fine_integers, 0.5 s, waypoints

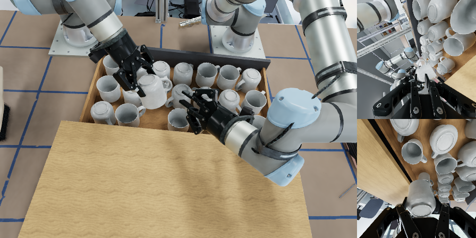R 456 -28 240, 34 53 -78, -90 42 -11, 76. L 512 76 269, -74 -62 -27, 50 -23 -83, 27. Camera 878 14 795, -49 7 -87, 2 100 7
45575,-2799,24025,-13793,20772,3534,7582,51172,7635,26889,-15091,-17989,17579,2668

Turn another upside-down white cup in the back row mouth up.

45007,-3117,26797,-11719,19463,3876,3564,51241,5674,28592,-12060,-17059,18825,2637
